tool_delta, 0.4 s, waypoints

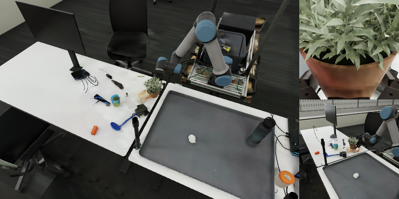R 34 1024 924, -24 34 -91, -97 0 26, 75. Camera 1138, 0 77 64, 100 0 0

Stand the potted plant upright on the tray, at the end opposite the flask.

R512339565528500490460
